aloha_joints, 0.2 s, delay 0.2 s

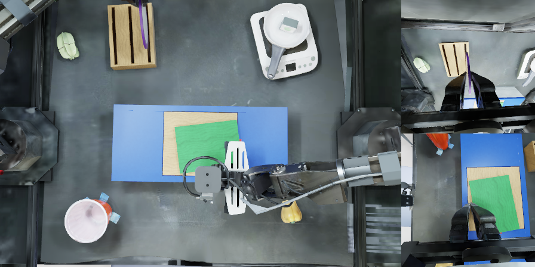R joints 11 1 29 -17 25 26, -68 -28 108, 0 57 -82, 100 0 0, 0. L joints 44 23 -20 0 86 -51, 320 128 163, 1 -1 -100, 6 -100 1, 4. Camera -17 -1 848, 6 -1 -100, 0 -100 1
[0.770, 0.403, -0.341, 0.000, 1.494, -0.884, 0.07, 0.195, 0.016, 0.508, -0.292, 0.440, 0.446, 0.00]

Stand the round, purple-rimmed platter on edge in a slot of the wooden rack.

[0.770, 0.401, -0.293, 0.001, 1.449, -0.885, 0.00, 0.195, 0.016, 0.508, -0.292, 0.440, 0.446, 0.00]
